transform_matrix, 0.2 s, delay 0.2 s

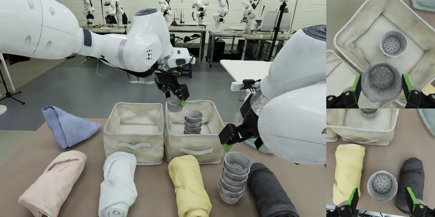R 344 -228 205, 41 7 -91, 17 -99 0, 87. L 597 -57 214, 29 -30 -91, -72 -70 0, 75. Camera -103 -22 562, 88 2 -48, 3 -100 2
right matrix: 0.894 0.171 0.414 0.344 0.156 -0.985 0.071 -0.228 0.420 0.001 -0.908 0.205; gripper: 0.087
left matrix: 0.636 -0.715 0.290 0.597 -0.648 -0.699 -0.303 -0.057 0.419 0.005 -0.908 0.214; gripper: 0.075

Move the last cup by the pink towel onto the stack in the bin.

right matrix: 0.894 0.172 0.413 0.344 0.156 -0.985 0.072 -0.228 0.419 0.000 -0.908 0.205
left matrix: 0.636 -0.715 0.291 0.608 -0.649 -0.699 -0.301 -0.079 0.419 0.002 -0.908 0.213; gripper: 0.035
